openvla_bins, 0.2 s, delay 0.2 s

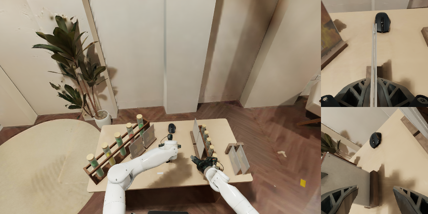R 230 352 1170, -41 -26 88, 68 56 48, 52. L 62 276 1217, 3 12 99, 100 1 -3, 6. Camera 1243, -2 -71 -71

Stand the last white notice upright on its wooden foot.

128 128 128 128 128 128 155 128 128 128 128 128 128 0
